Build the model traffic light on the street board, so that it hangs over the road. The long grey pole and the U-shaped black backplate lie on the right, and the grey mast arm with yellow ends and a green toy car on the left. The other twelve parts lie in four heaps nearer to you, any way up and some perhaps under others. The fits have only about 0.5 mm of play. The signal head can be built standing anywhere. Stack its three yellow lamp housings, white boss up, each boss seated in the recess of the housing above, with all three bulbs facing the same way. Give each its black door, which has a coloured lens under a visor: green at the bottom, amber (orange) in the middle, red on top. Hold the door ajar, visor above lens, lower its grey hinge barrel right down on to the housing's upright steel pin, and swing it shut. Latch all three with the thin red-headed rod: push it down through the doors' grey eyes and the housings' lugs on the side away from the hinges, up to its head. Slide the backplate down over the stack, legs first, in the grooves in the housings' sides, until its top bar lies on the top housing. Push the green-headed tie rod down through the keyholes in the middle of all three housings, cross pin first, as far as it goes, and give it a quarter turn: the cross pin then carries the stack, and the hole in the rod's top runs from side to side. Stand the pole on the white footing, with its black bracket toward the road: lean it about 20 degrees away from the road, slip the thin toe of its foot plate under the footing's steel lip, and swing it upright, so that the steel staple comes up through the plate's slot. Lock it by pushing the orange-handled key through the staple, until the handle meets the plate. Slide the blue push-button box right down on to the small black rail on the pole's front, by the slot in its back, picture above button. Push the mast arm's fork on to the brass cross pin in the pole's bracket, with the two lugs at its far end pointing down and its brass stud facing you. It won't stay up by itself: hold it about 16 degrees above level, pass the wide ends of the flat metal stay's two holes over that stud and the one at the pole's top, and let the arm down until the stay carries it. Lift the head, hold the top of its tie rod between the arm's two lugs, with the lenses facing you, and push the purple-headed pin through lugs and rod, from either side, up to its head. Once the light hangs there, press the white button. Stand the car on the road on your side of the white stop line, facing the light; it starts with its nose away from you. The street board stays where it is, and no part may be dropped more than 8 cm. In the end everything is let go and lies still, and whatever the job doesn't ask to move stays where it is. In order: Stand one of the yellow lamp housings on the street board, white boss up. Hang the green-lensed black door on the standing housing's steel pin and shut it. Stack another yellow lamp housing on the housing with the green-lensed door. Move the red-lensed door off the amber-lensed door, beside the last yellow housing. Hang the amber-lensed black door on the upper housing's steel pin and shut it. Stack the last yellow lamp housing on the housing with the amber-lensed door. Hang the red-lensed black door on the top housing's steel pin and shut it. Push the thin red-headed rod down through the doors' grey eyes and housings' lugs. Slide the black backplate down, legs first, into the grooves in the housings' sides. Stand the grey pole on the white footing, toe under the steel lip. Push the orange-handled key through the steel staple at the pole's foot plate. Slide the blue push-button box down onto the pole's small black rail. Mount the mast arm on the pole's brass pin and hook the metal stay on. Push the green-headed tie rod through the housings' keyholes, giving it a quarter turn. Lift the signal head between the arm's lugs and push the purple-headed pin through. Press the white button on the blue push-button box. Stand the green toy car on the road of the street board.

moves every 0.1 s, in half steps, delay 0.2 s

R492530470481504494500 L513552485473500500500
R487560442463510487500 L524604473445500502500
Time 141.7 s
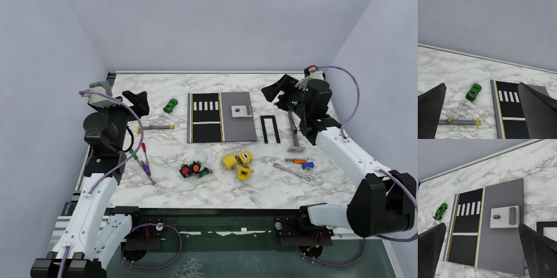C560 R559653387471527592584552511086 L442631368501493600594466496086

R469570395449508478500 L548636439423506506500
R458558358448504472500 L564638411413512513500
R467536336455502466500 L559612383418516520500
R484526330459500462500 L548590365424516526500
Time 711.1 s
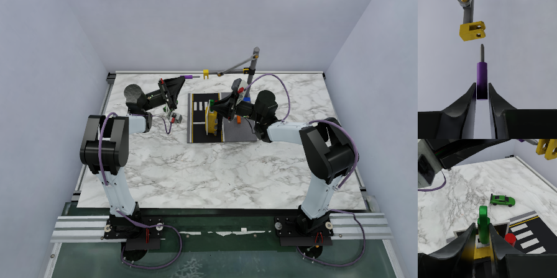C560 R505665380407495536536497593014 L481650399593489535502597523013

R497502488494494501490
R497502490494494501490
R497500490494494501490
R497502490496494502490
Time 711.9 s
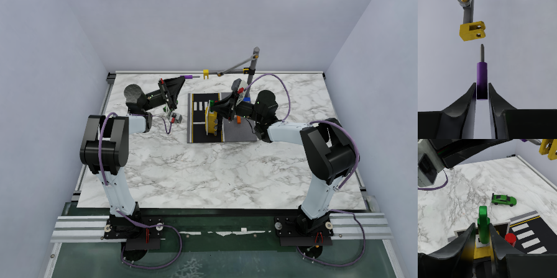C560 R505665380406496535535497594014 L481650399593489535502597523013

R498502496
R498502496
hold
hold
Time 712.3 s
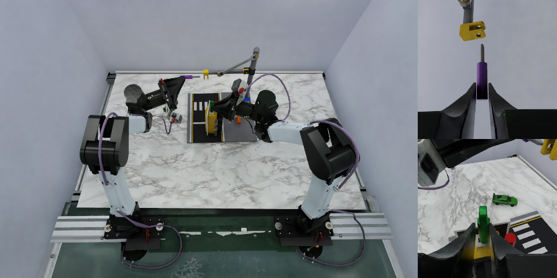C560 R505665379406496534534497594014 L481650399593489535502597523013

R497500499496496502490
R497500499498494501490
R497500499498492501490
R499500503500492500490
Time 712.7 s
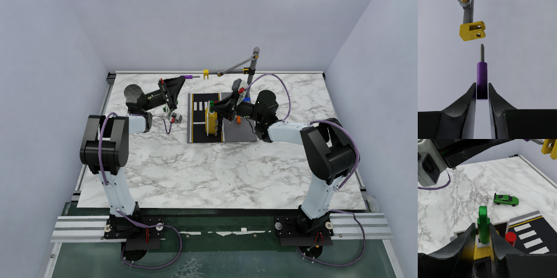C560 R505665378405496532532499595014 L481650399593489535502597523013

R502500508502492499490
R503500516
R503500521
R502500521505504502490
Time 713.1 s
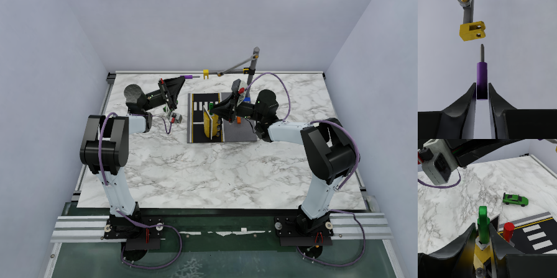C560 R505665376404497526526501597013 L481650399593489535502597523013

R499500521505506502490
R499500521505506502490
R499502521504506500490
R501502520504506500490
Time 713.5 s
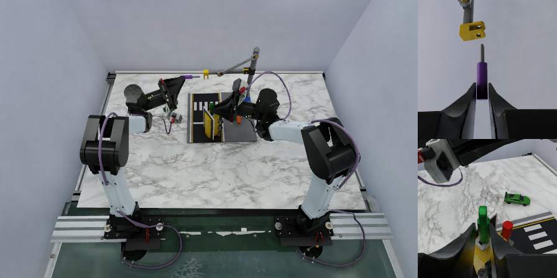C560 R505665376403497525525502597013 L481650399593489535502597523013

R502502517504508500490
R503502514504508500490
R504502513504508500490
R504502513504508498490
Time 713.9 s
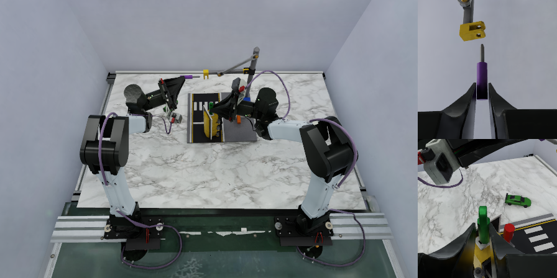C560 R504665377403496524524502597014 L481650399593489535502597523013

R503502512504508498490
R503502512504508498490
R503502512504508498490
R505502511504506498490
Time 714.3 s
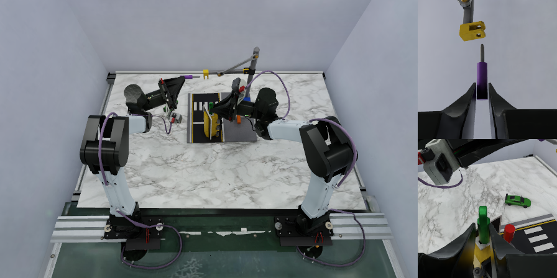C560 R504665377403496524524502597014 L481650399593489535502597523013

R505502511504506498490
R505502511504506498490
R504502509504506498490
R504502509504506498490
R504502509504506498490
R506502508504504498490
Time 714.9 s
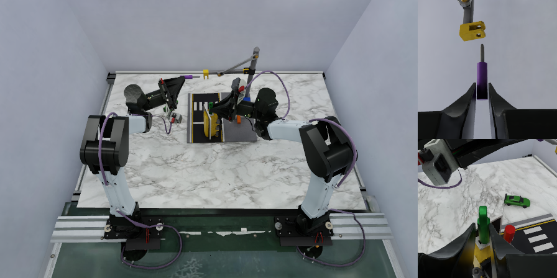C560 R504665377403496525525502597014 L481650399593489535502597523013

R506502508
R506502508
R506498508
R506494508
R506488508
R506482508504504498490
R506472508506504499490
R505464506506504499490
R507456505506504499490
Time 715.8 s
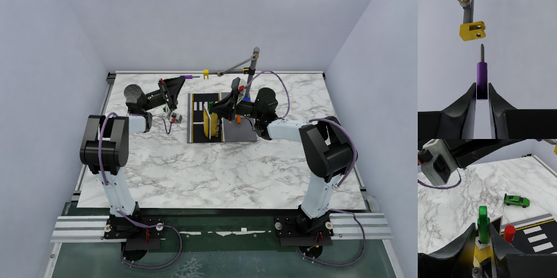C560 R504665378403496525525502597014 L481650399593489535502597523013

R506448504507504501490
R505440502510502502490
R504436500510500502490
R505430497512498503490
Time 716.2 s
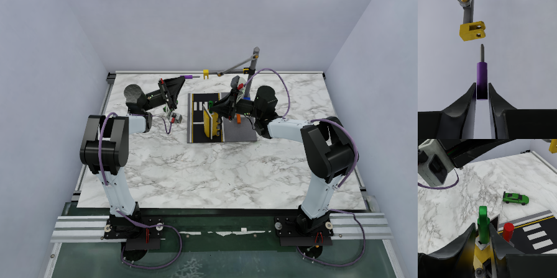C560 R504665379404499527527505596014 L481650399593489535502597523013

R505424496513498505490
R504422494516498506490
R503420492517496507490
R502420490517496507490
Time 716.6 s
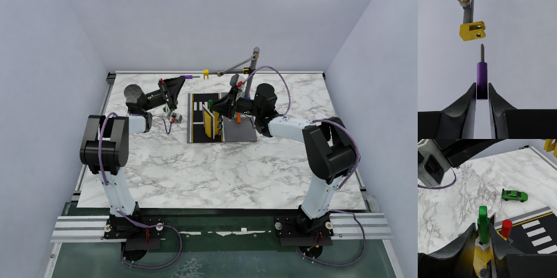C560 R504665379404502529529507596014 L481650399593489535502597523013

R502420490518494509490
R502420490520494508490
R501420488520494510490
R501420488520494510490
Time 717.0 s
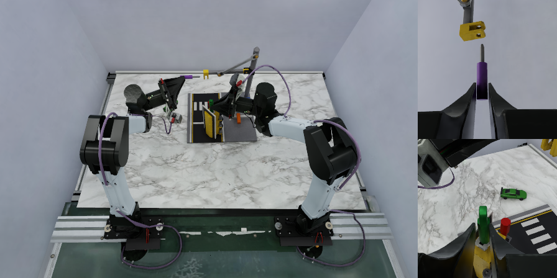C560 R504665380405503530530507595014 L481650399593489535502597523013

R501420488520494510490
R499422489520494510490
R495426489520492510490
R492428488521492512490
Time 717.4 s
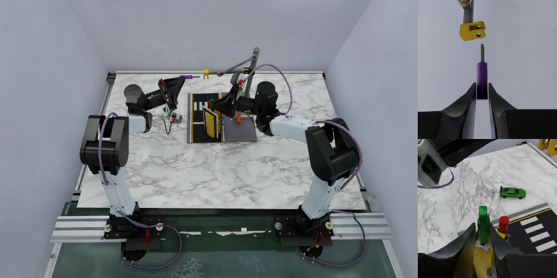C560 R506664380405504531531508595014 L481650399593489535502597523013

R491430491521492512490
R490442494520494510490
R491454495516494510490
R495472498512496505490
